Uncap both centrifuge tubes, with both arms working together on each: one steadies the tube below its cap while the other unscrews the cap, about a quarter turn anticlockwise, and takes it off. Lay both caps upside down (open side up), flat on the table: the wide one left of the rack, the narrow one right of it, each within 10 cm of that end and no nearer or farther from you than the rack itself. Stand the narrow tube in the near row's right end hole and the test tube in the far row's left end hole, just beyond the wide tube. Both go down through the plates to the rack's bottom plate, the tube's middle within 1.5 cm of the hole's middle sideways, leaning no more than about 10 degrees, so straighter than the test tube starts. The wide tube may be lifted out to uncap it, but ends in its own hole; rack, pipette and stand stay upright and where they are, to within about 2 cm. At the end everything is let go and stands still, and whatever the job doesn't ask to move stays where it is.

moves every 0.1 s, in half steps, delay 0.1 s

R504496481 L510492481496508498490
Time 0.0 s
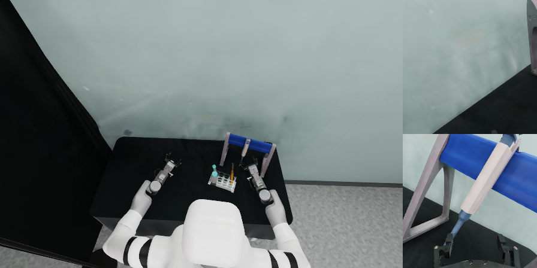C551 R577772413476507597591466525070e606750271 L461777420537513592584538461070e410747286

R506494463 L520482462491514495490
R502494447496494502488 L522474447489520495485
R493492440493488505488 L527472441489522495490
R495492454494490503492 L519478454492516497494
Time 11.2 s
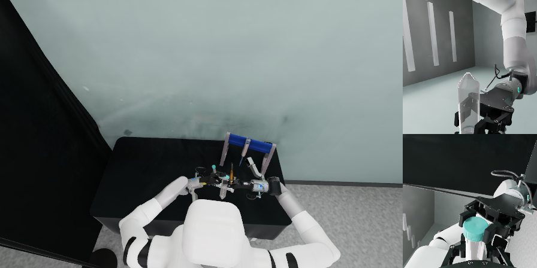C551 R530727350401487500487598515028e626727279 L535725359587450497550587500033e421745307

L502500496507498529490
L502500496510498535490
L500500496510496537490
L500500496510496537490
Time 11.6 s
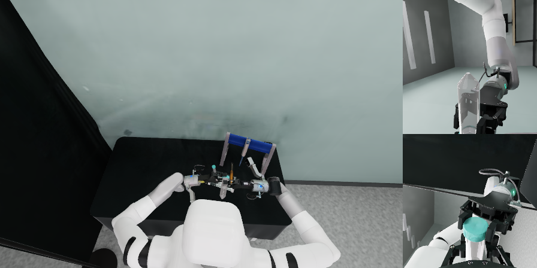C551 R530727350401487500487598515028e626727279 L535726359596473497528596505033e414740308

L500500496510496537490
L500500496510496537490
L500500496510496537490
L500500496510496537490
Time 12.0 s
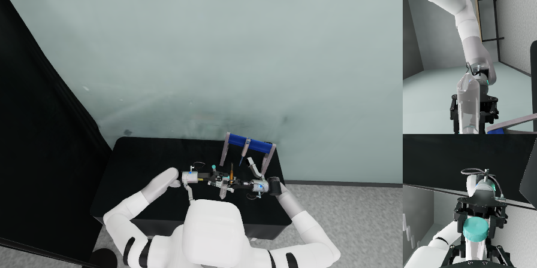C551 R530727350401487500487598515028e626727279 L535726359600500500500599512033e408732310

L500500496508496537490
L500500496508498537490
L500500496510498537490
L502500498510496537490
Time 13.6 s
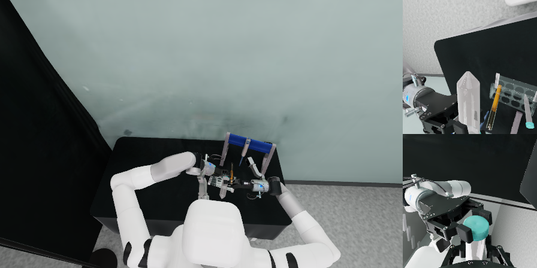C551 R531727350401487500487598515028e626727279 L535727361562576517422557526033e420700335

R498502498 L499502510
L498504504e494482501
L500504502e494482499
L498502502
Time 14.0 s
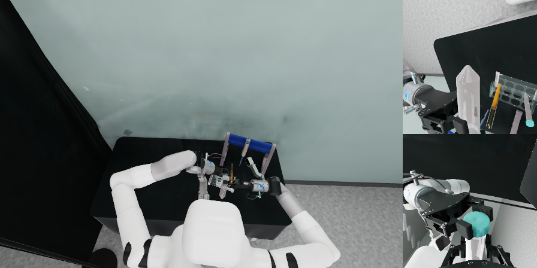C551 R530727350401487500487598515028e626727279 L535727362562577517422557526033e420699336

hold
hold
L489492511498496498490
L478482521496494496490
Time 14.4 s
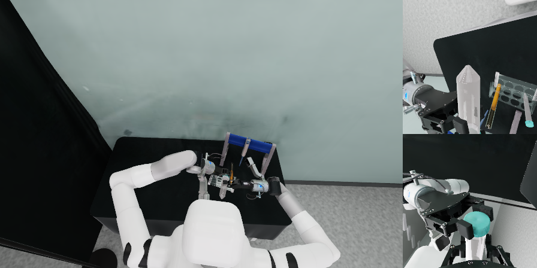C551 R530727350401487500487598515028e626726279 L535727362562577517422558524033e418698335

R499508508507506495490 L468486538491488491490
R496514515515510490490e510478503 L463494548488484487490e461490478
R494518521521512488490e513474505 L460518553482478484490e457502473
R495524525526514483490 L458532557480474482490
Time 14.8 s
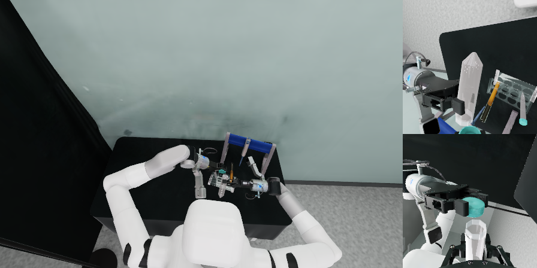C551 R530729353400492506494597525028e627725279 L529725370567572517426566511033e413698332

R496514515517508490490 L474528535487484489490
R496514515517508490490 L475528531485484490490
R495522525524512483490 L474528537480480484490
R493524529528514481490 L467538546474474483490
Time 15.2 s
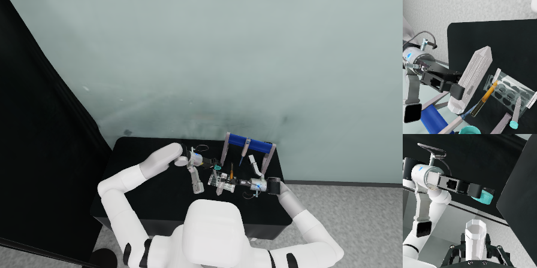C551 R528734359401502514508590543028e627724279 L523732378573566517434575490033e408702328

R493524531528514481490 L471538542472474483490
R493526529528514481490 L472538539472476485490
R493526529528514483490 L472538537474476485490
R493526529528514483490 L476536535474476485490
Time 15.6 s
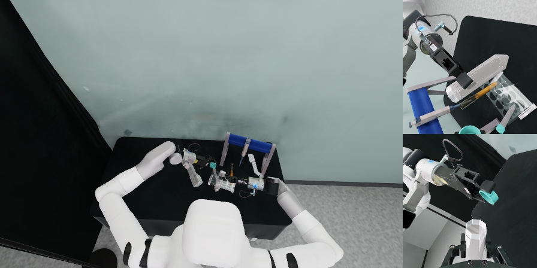C551 R527739366404511527526576559028e627724279 L518739385578561517447577464033e406707325

R491526529528514481490 L477538531472476487490
R491526527528512481490 L479538529472476487490
R491526527528512481490 L481538526472476487490
R491528529528512481490 L482540522472474487490
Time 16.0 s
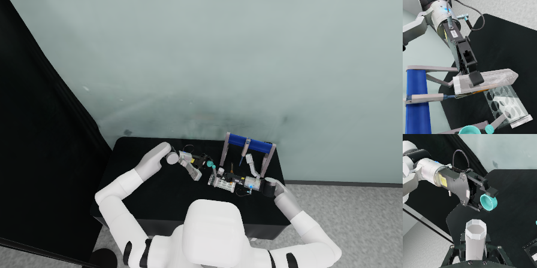C551 R526745373410518539542557571028e626726279 L515747390581557518463572441033e405711323

R491528527528512481490 L484538522472474487490
R491528527528514481490 L484542518472476487490
R491528525528512481490 L486542516472476487490
R489528525526512481490 L487544512472476487490
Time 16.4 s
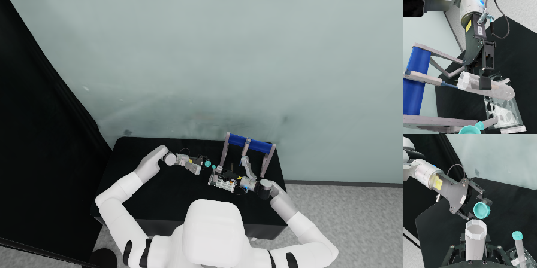C551 R525750380417520552556533576028e624729280 L512755393583552521481560423033e405715320

R491528527526514481490 L489544511472476487490
R491526525526512481490 L491548509472476487490
R491528525526512481490 L493550507474476485490
R493536523522512483490 L492552503474476485490
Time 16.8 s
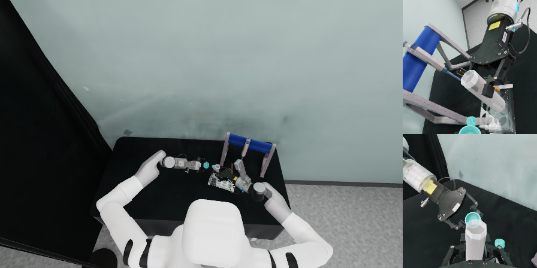C551 R524755386426520564566508574028e621732281 L511764395584548525501545411033e405720318

R494544517517510486490 L490556501472476487490
R497546510509506493490 L492556501474476485490
R498544504 L492558501476476485490
R502530502 L492564497474476483490
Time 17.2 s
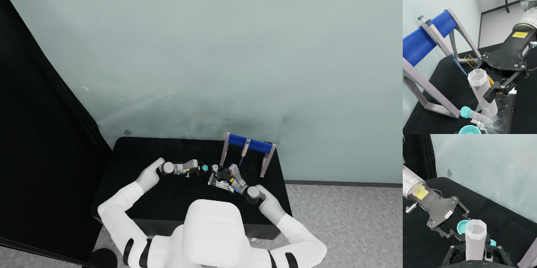C551 R523762388429518568569500572028e619735282 L509775395585543531522526406033e406726314

R500514500 L493562495476478483490e511542473
L495542494487486489490e508532479
L498534496489488491490
L496530500489488489490
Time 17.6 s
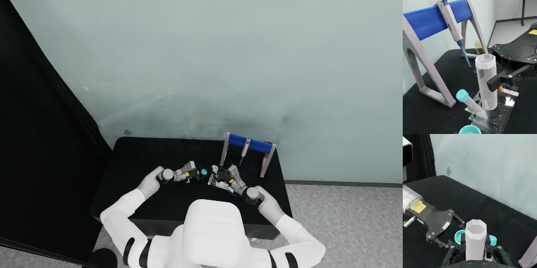C551 R523763388429519568569501572028e618736282 L509782394585540535532515407033e407732310

L496534496489488491490
L496528498491490493490
L498516500495494494490
L498514502496494496490
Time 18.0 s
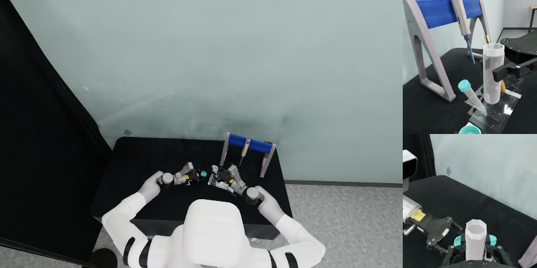C551 R523763388429519568569501572028e618736282 L508788393585537538539507408033e408734308

L498512502496494496490
L498514500496494496490
L496516500496494496490
L498516500493494495490
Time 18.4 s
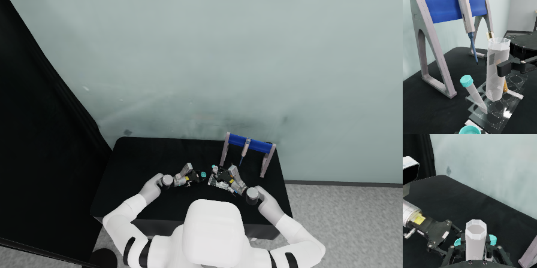C551 R523763388429519568569501572028e618736282 L508790393584536540542502409033e409736307

L498512502496496496490
L498506502
hold
hold
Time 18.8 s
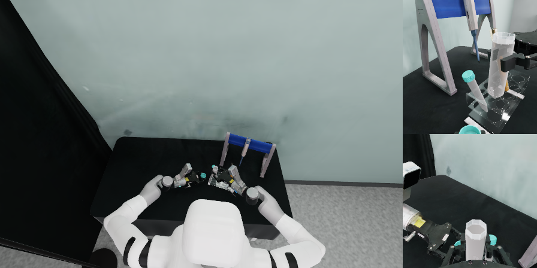C551 R523763388429519568569500572028e618736282 L508792393584536541544500410033e410737307

hold
R502506498500500498490 L498506502
R502514496500500496490 L500512500
R502526496 L500522498
R502532498498500498490 L499528494
R500536498 L499530494
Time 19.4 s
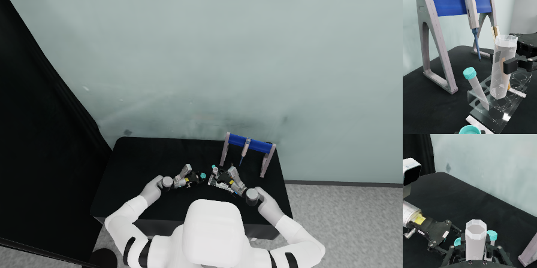C551 R523769387430521568569500572028e617737282 L507796393584535541544500410033e411738307

R498538500 L499528494
R498540498 L500522496
R500536498 L500518496
R500528498 L502512496
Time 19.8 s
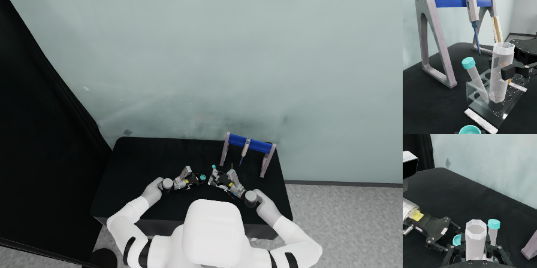C551 R523775387430521568569500572028e616739282 L507799393584535541544500410033e413739307

R500516500 L502508496
R498512500 L502508498
R498512500 L500508498
R498516498 L500508498
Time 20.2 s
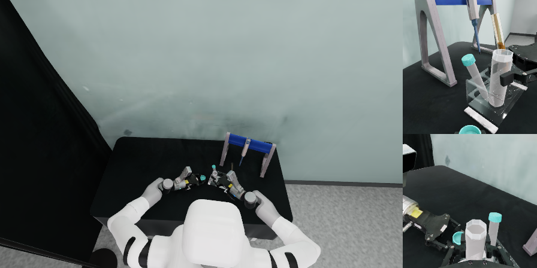C551 R523778388430521568569500572028e615740282 L507800393584536541544500410033e413740307

R500514498 L502508498
R500514498 L502508496
R500512500 L502508496
R498508500 L500508498
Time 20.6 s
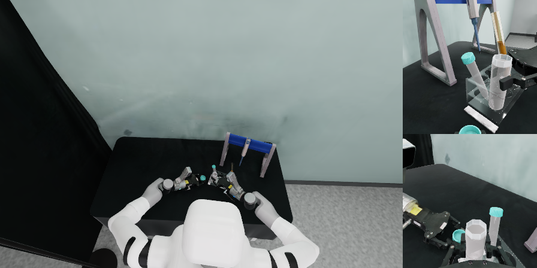C551 R523781387430521568569500572028e614741282 L507801393584535541544500410033e414740307

L500506498
L500504498
hold
L502502498
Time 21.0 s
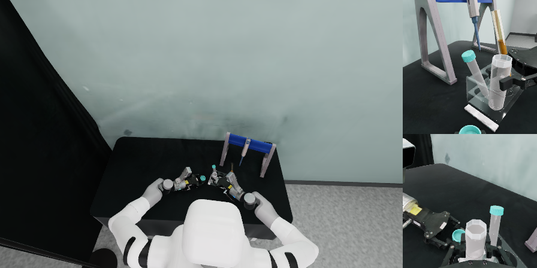C551 R523781387429521568569500572028e613741282 L507802393584536541544500410033e414740307

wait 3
R500500500500500500524 L500500498500500500518
R500500500500500500524 L500500498500500500518
R500500500500500500520 L500500500500500500516
R500498500500500500505
hold
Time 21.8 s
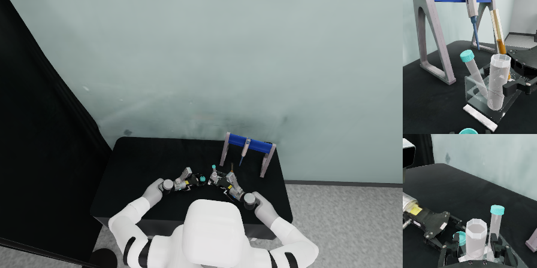C551 R523782387429521568569500572050e614741282 L508802393584536541544500410050e414740307

hold
hold
R513494488 L494482497
R524490479 L487466493
R531484472496504498496 L478446486
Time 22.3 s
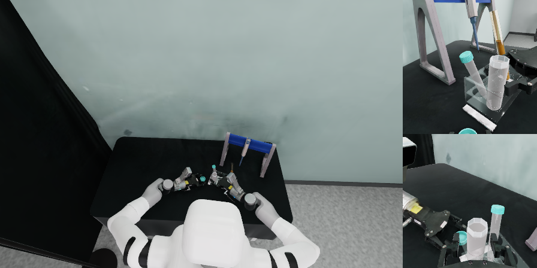C551 R525781385429521567569500572050e616739280 L507799392584536541544500410050e411738306

R531476470494506497500 L472436481502500498500
R523476473496504496500 L474444483
R516474480491504493490 L475448479502500496500
R512470483485508492491 L475442473
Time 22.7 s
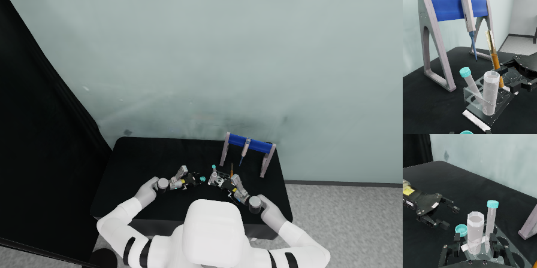C551 R530777379434530569572502569042e622733276 L501786387585534541544500410050e402732301

R510458485485510492494 L471438471502500496500
R505468491493506495500 L480458482
R502470498493506495500 L480460482
R504472500485510490500 L477446474502500496500
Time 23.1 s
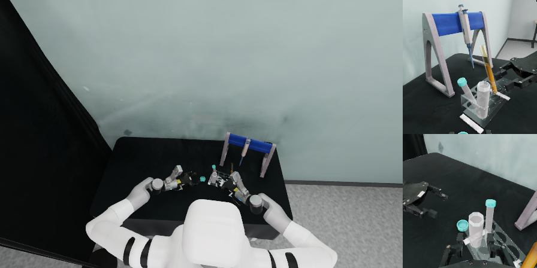C551 R531772377440540569577505564039e625730275 L496776382585532541544499410050e395726297

R502458502485510490500 L471436471504500496500
R500466502493506495500 L480462480
R499470508493506493500 L482460480502500498500
R499474512484510486500 L477446472504500496500
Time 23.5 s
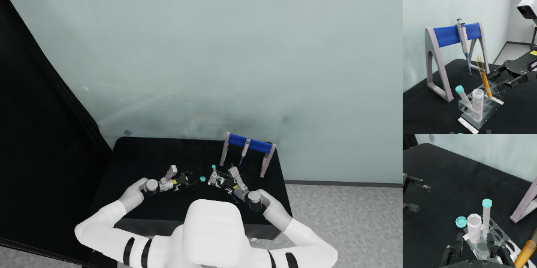C551 R532768377446550568580506559038e624730278 L493768378586530541544499410050e390719293

R494462519486510487500 L473440471504500496500
R494468515495504494500 L482464482
R493476525495506491500 L486470485
R494484533490510485500 L486466483502502498500
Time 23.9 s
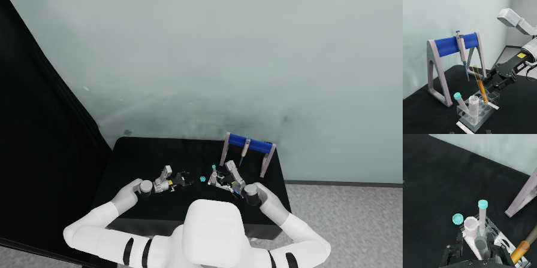C551 R532764379455561566584503554038e620732285 L488760374587528542544499410050e385711289

R486476536493508489500 L484464484
R491482527495506493500 L489476489
R491488525497504494500 L495488494
R493494523497504494500 L500496498
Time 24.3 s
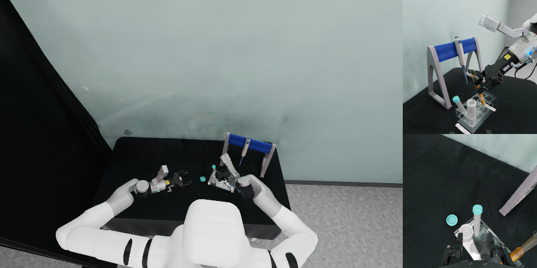C551 R530762385463567564587499550038e613734294 L486755372587527542543500410050e383707287

R494494521499502494500e494480533
R494496517499502494500e502472532
R500496518499504492500
R496496517
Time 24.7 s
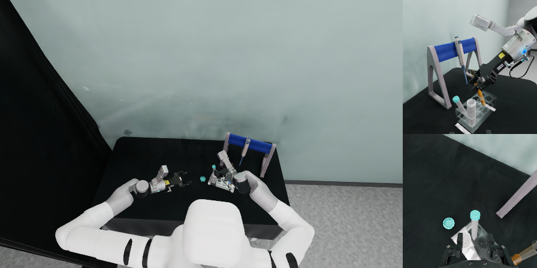C551 R529761389467569564587496548038e611732300 L486755372587527541543500410050e383706287

R494498515498502496500
R497500510e502476522
R496498504e510474515
R507498505
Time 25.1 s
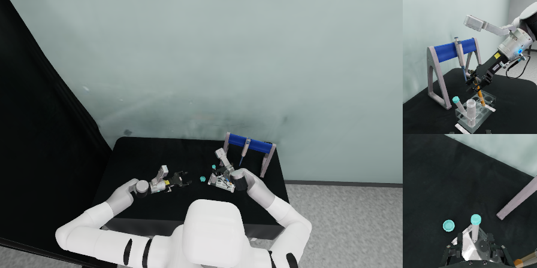C551 R528761390469571563588496548038e610731303 L486755372587527541543500410050e383706287

R504500502
hold
hold
hold
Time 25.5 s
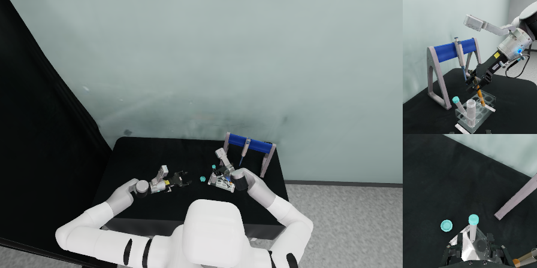C551 R528761390469571564588496548038e610730304 L486755372587527541543500410050e383707287

hold
R495514513 L502498504500500498495
R489528523 L505498507502502496500
R483540530 L505498511501504494490
R482544532e482494522 L506498515502504496492
R483542528e484492522 L506498519502504496491
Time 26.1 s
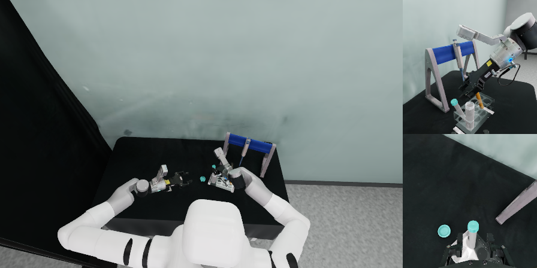C551 R525769396469570564588496548038e607730306 L488755373589523539540498408039e385710289

R487538526 L508496521502506496494
R488528519 L508498521504504496495
R492522515 L508496521503504494500
R493514511 L508498517501506494500
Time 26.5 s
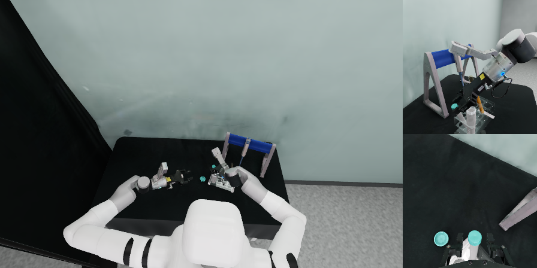C551 R523774400469571564588495548038e605730309 L489754376591520535536498407033e387714291

R495510509 L508496519502504496500
R496504504500498500462 L508496521502504496500
R498500500500498500462 L508496519501504494500
R498500500500500500475 L508498519501504494500
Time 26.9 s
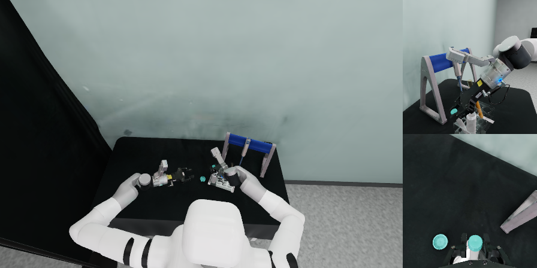C551 R523775401469571564588495548022e604730309 L491754379593516532533497406033e389718294

R498500500500500500480 L508498519502506496500
R496490502502500500480 L508496519504504496500
R496480504502500502480 L508498519504504496500
R493458507504500504490 L510500517502506496500
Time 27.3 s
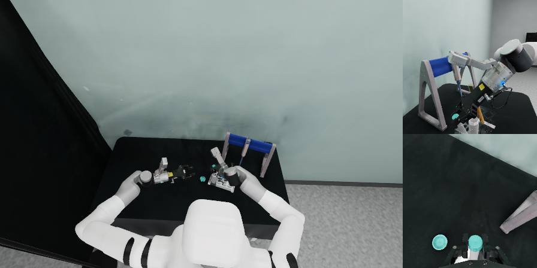C551 R522773401468570564588495548022e604729310 L493753382595512528528497404033e393722298

R491440511506500503490 L510500519502506496500
R489428513506498503490 L510498517502504496500
R486424516504498504490 L508500515502504496500
R487434514 L505500511
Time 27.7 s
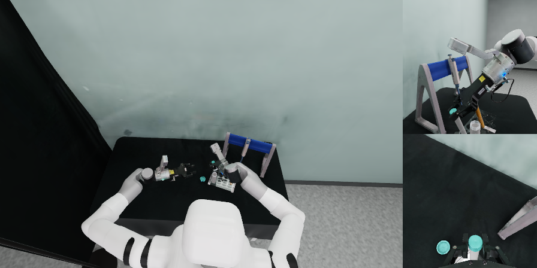C551 R520760404467568566587496548022e603727312 L494753385597509525525498403033e396725301

R477438509507492505490 L508500515500502496500
R468436504509486507490 L510498515500504496500
R480456502506492503490 L507500511
R477472495509484505490e519474504 L505498511502504496500
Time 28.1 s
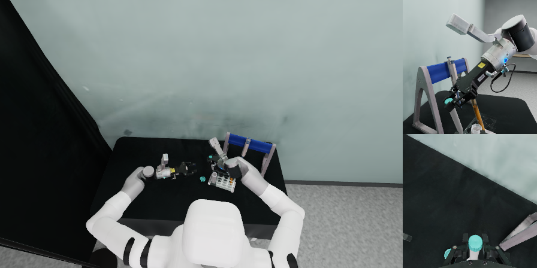C551 R516751404461564566585496553022e604724314 L495753387597507523523497403033e398727303

R466480482509474509490e528470497 L508500513502506496500
R485488488506482503490 L506500513
R490490485507480505490 L508498513502502496500
R486486479509472509490 L508498513502504496500
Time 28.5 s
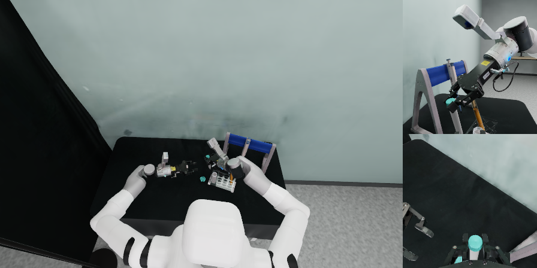C551 R510748401446558562574498567022e607720313 L496752388598504520520497402033e401728306

R496492486507482505490 L507500511
R497494488507486505490 L505498511500502498500
R490492483507482507490 L505500509
R496494484505482506490 L505500509502502498500
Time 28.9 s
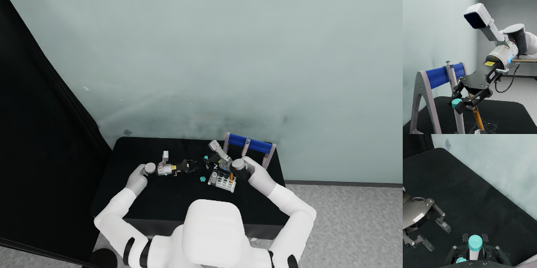C551 R509746398435552556564498576022e611717311 L497752390598502518518497402033e403729308

R497494490504486504490 L505500507
R497496494504490504490 L507500507500502498500
R493496491504488504490 L507498507
R493496491504488504490 L505500507500502498500
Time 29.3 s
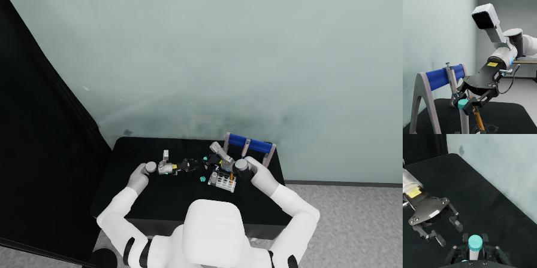C551 R507745395428548551556497583022e613716310 L498752391599500516516497401033e405730309

R498496496502492502490 L503500506
L502500504
hold
hold
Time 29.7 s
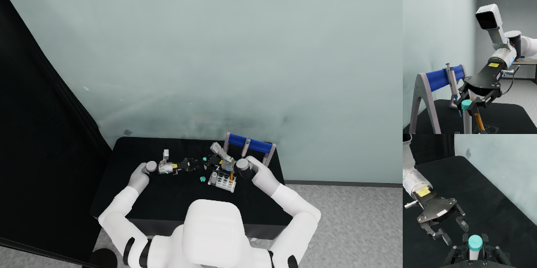C551 R507744395426547549553497584022e614715310 L498752392599500516516497401033e406731310

hold
L517498506
L529498509
L539496510
L541496509
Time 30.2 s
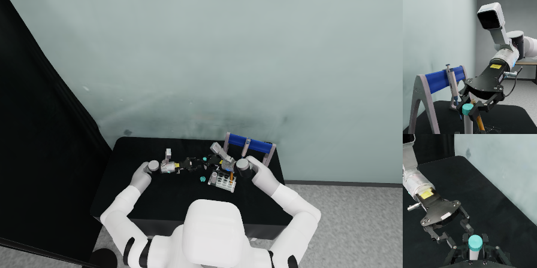C551 R507744395426547549553497584022e614715310 L503751393599500516516497401033e408731312

L537496508
L529498505
L519500504
L512500503
